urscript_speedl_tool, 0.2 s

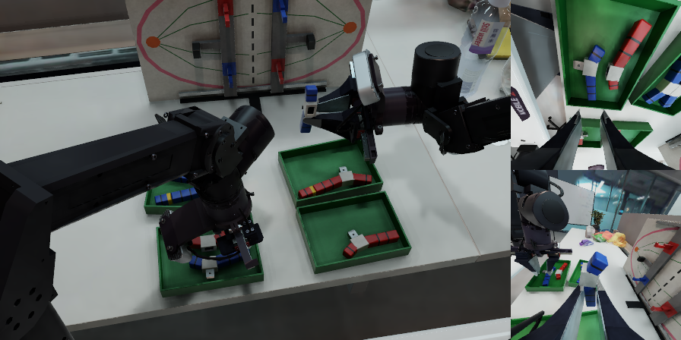R 83 540 521, -100 8 -4, -5 -20 98, 16. L -25 650 372, 14 99 5, -32 0 95, 28. Camera 715, 0 79 61, 100 0 0

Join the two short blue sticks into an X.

speedl(in_tool([0.000, 0.000, 0.000, 0.00, 0.00, 0.00]), a=5) # right
rq_move(255) # right
speedl(in_tool([-0.003, 0.001, 0.001, -0.01, 0.02, 0.01]), a=5) # left
rq_move(172) # left
